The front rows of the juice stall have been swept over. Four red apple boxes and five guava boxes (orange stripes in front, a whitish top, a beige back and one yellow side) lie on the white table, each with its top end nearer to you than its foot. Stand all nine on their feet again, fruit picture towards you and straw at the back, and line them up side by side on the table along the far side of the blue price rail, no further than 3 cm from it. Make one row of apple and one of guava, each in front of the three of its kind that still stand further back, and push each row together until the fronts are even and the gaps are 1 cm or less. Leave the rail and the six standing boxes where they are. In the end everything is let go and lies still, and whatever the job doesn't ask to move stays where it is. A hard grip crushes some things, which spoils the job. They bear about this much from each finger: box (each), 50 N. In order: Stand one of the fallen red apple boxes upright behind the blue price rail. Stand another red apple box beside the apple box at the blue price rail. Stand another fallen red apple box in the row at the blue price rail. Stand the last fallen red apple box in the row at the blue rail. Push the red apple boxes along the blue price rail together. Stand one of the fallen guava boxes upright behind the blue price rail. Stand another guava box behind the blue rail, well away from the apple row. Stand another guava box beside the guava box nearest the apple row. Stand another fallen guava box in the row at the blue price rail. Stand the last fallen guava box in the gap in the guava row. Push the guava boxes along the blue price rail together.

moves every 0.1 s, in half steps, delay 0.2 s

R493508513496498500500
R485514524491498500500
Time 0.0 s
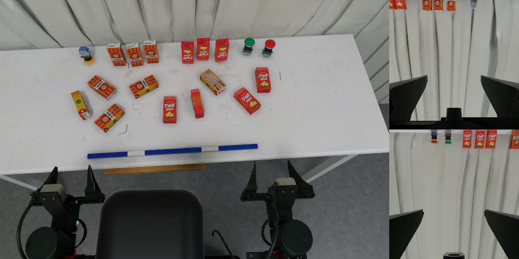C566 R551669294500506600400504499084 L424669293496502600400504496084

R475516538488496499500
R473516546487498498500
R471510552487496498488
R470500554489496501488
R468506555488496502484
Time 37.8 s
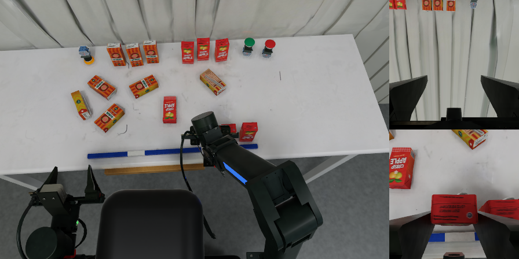C566 R508708334493579560600503508046 L423669293496502600400504496084

R503504501
R503508501
R503512501
R503512501
R503510501
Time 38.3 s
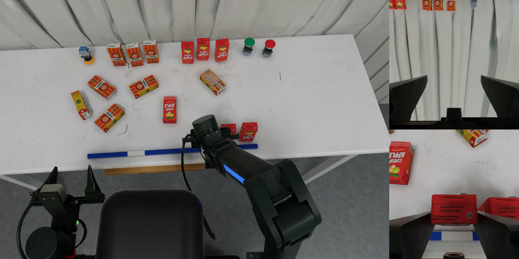C566 R508710334493579561599501510046 L423669293496502600400504496084

R504506498
R504500498
R502498499
R503496501
R503496501
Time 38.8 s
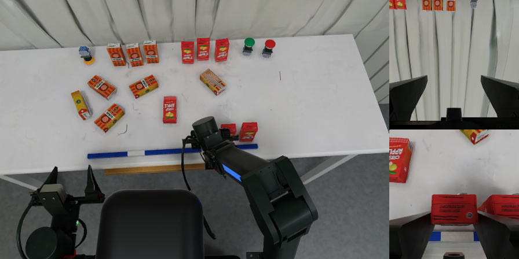C566 R508712334493579561599501510046 L423669293496502600400504496084

R502496499
R502496499
R502496499
hold
hold
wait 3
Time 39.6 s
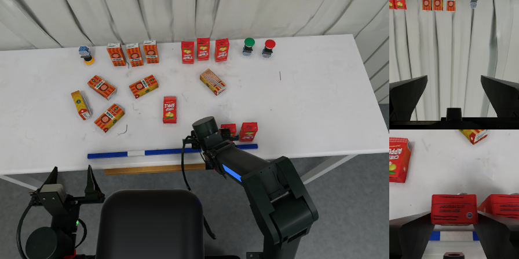C566 R509712334493579561600501510046 L423669293496502600400504496084

R498504501
R496508500
R495510498
R496510500
R498510501
R500510500
R498506501501502502514
R498506501501502502507
R499506498
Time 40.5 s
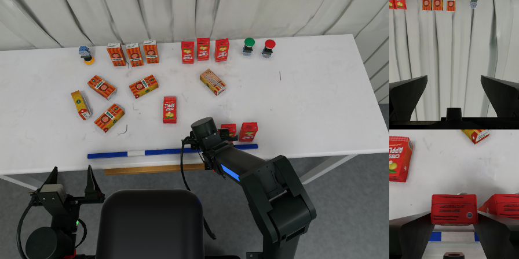C566 R508713334493579561599501510047 L423669293496502600400504496084

R501510493
R501510493
R500508496
R499504498
R501492497500500500507
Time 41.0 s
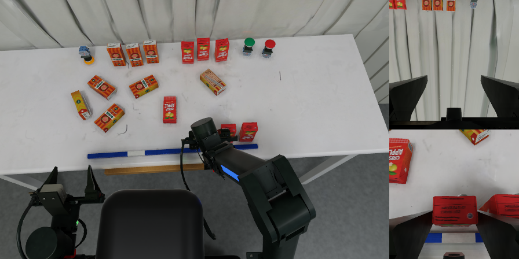C566 R508713334493578562600501509053 L423669293496502600400504496084

R500482496500498500507
R501460493500498500505
R500446491
R500436491
R500432491
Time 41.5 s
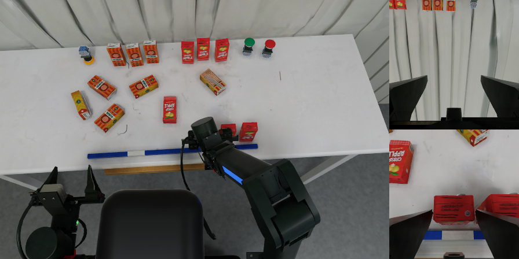C566 R508709333493578562600501509059 L423669293496502600400504496084

R485446506
R468462521
R459488533495502498500
R458506536492504498500
R459518533489504497512
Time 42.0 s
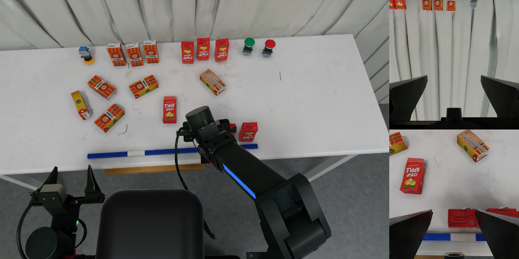C566 R503696336492578562599502511060 L423669293496502600400504496084

R459520533488504495512
R459524533488504495515
R461528532486504496509
R461530530487504498505
R461532530490504498500
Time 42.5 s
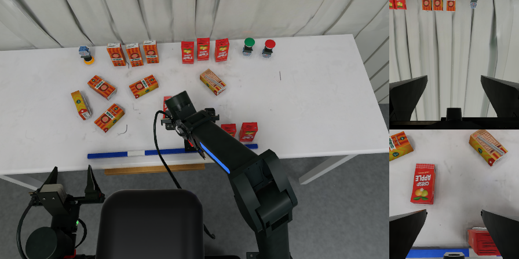C566 R492701345495583556600500508077 L423669293496502600400504496084

R460534528491502500500
R459536526494502501500
R463536524494502501500
R466536521
R478528514496502502500
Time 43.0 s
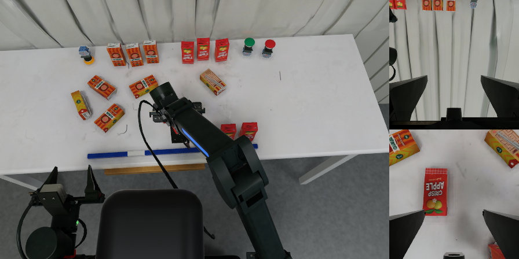C566 R482708353497586552600500506079 L423669293496502600400504496084

R482524509
R485522510
R486522508
R488520504
R488516504
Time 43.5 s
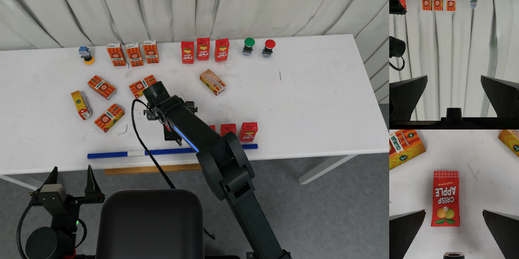C566 R477714357497586551600501505079 L423669293496502600400504496084

R490514503
R492516502
R495516503
R496514502
R497510499
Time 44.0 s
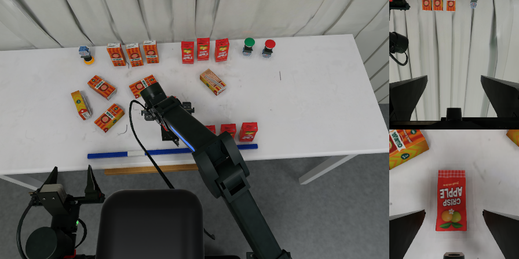C566 R475717358496586551600501505079 L423669293496502600400504496084

R497504499
hold
hold
R502504499
R502504499
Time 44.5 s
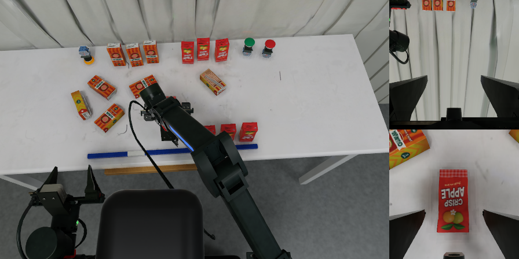C566 R474718358496586551600501505079 L423669293496502600400504496084

hold
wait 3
R500516500
R500530500
R498538501
R498534501
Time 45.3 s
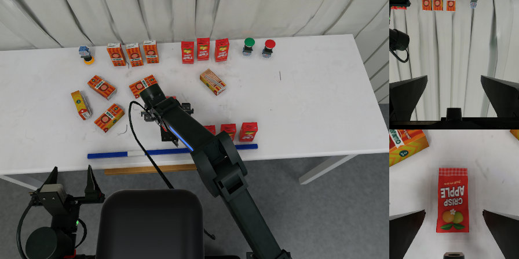C566 R474720358497586550600501505079 L423669293496502600400504496084

R498526501
R498520501
R498514501
R497510499
R499504498500500500460
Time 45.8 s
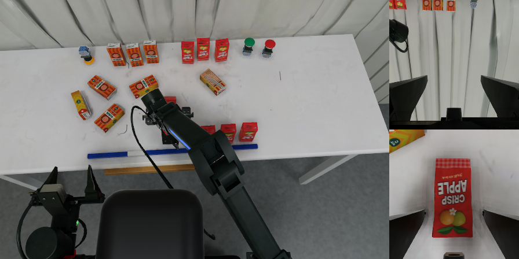C566 R474727358497587550600501505079 L423669293496502600400504496084

R499502498500500500460
R499502498500500500463
R499502498500500500482
R499502498500500500483
R499502498500500500483
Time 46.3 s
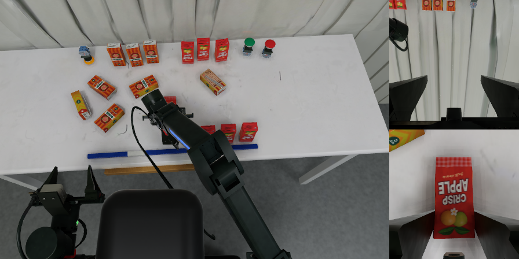C566 R474727358497587550600501505046 L423669293496502600400504496084

R499502498500500500483
R499488498
R500474500
R501448488502510508490
R500424479508520516490
R499412478515526524490
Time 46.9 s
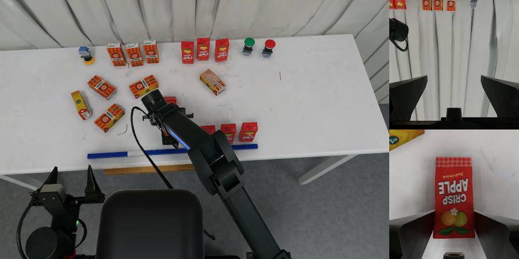C566 R475727357497587549600501504046 L423669293496502600400504496084

R501414481519528526490
R508428482519528528490
R512434484519528528490
R512440489519526528490
R511446492521526527490
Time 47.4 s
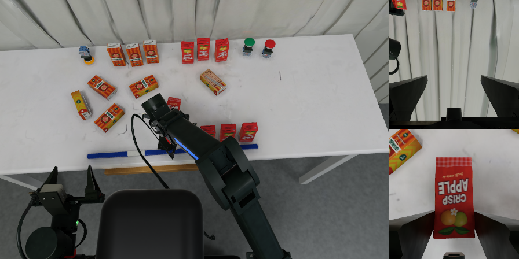C566 R477713349494583555598517486046 L423669293496502600400504496084

R504458503514554547490
R497468511504582568490
R493474513498598582490
R495476512498604585490
R495476512496604586490
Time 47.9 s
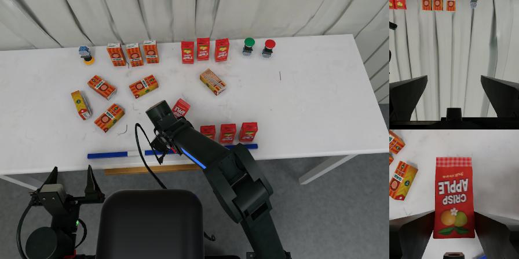C566 R480708347493578562574546451046 L423669293496502600400504496084

R496474514497604588490
R496476514497604588490
R496476514497604588490
R494476514497604588490
R494474514497604588490
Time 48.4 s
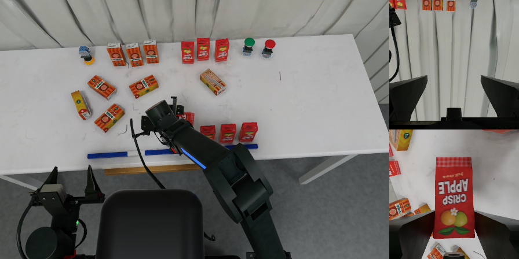C566 R483707347496579562482560422046 L423669293496502600400504496084

R503468505504576568490
R512460496514546547490
R517456493523530535490
R516454496527528533490
R517458498529528532490
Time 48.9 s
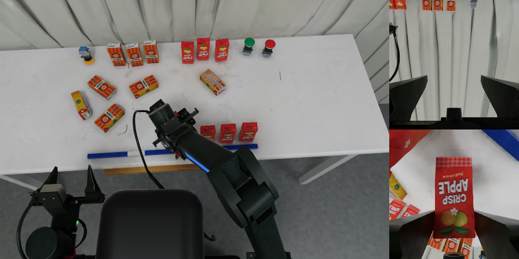C566 R487707343496578562420534451046 L423669293496502600400504496084

R519460497529528532490
R521464498531528533490
R521468498531528533490
R520474499531528533490
R518476500531528533490
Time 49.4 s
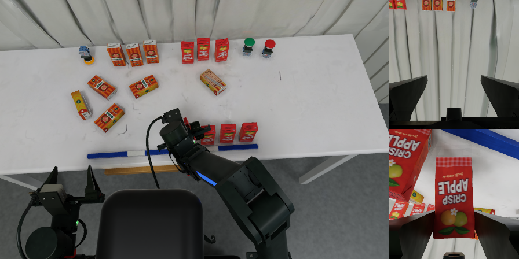C566 R493707336495568573406522473046 L423669293496502600400504496084

R513480500529526530490
R511484503527522526490
R507486505521516518490
R503486510516510512490
R499486512511506508490
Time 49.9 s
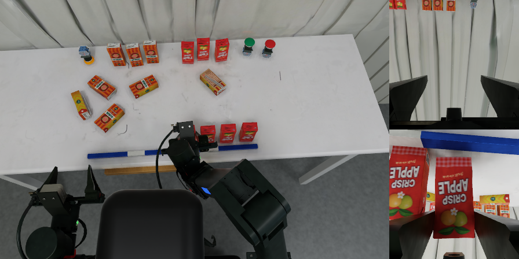C566 R498710332497555583401507491046 L423669293496502600400504496084

R499492512509504504490
R501494511509504504490
R501494511509504504490
R499492512509504504490
R499486512509504504490
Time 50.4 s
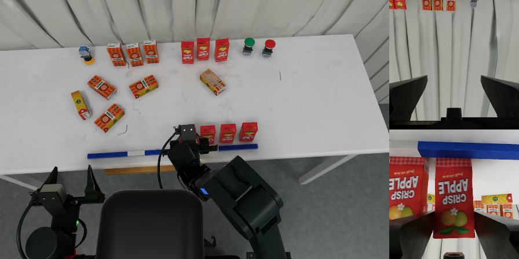C566 R498713332497554584400505493046 L423669293496502600400504496084

R500484509506504503490
R500484509506502503490
R500484509505502502490
R500484509505502502490
R500484509505502502490
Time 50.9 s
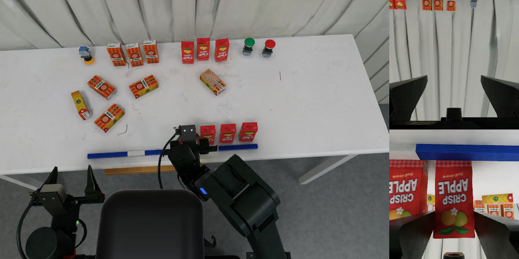C566 R498714332497552585400504494046 L423669293496502600400504496084

R499484507505502502490
R501486506505502502490
R501488506
R500490504
R499494503
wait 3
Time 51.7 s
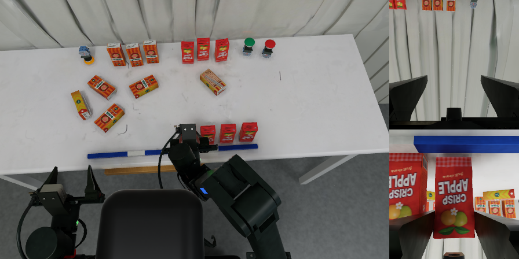C566 R498712333497551586400503495046 L423669293496502600400504496084

hold
R497506499
R496510497
R496512497
R496514497
R498510496500500500514
R498508496500500500507
R499508498
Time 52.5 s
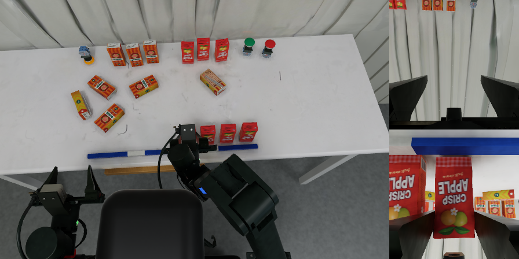C566 R497713333497550587400503495047 L423669293496502600400504496084

R501514493
R501516493494498497500
R501514493494498497500
R500512496
R499498494497498499507
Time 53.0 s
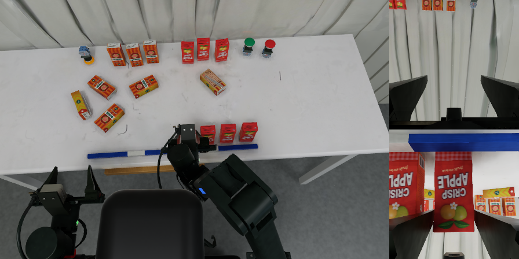C566 R497712334498549587400503496053 L423669293496502600400504496084

R499484489500500500507
R500464484500500500505
R501448481
R505442479
R507442476
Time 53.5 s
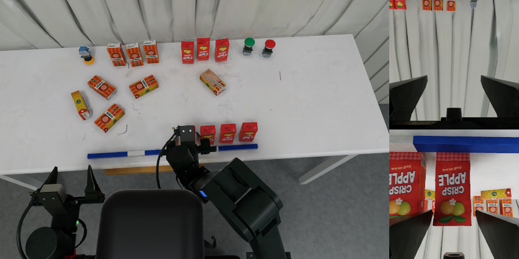C566 R497709331497550586400504494059 L423669293496502600400504496084

R529450478502492490500
R549458481503482480500
R561478488504474473494
R561488490506470472494
R559500491507468471470
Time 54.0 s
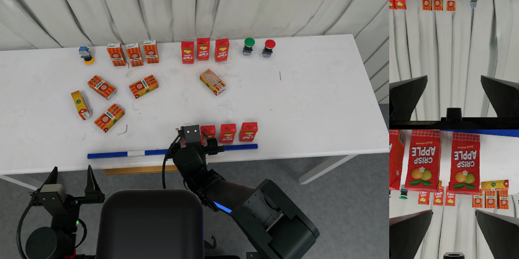C566 R503698326495550586401510488059 L423669293496502600400504496084

R555502493509466475473
R554504496509466475473
R551506498510466476485
R551508498510468476493
R551512498511468478500
